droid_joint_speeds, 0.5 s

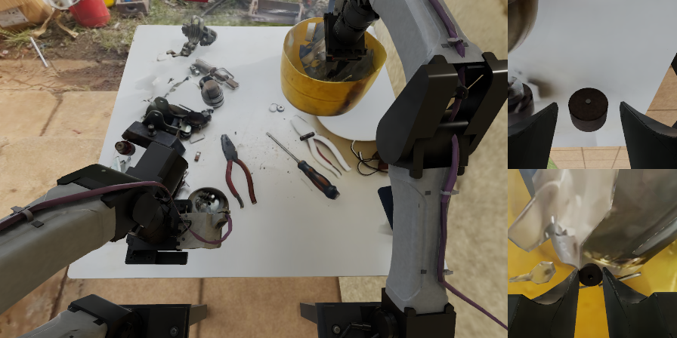R joints 4 144 145 -69 0 5, 535 -186 106, 37 3 -93, 0 -100 -3, 23. L joints -21 74 34 -51 0 69, 160 203 26, -1 1 -100, -100 0 1, 62. Camera 57 3 559, 43 0 -90, -1 -100 0

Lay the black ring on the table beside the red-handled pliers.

[0.01, 0.02, 0.13, -0.11, 0.01, 0.00, 1.00, 0.01, -0.03, 0.04, -0.05, 0.00, 0.01, 0.28]
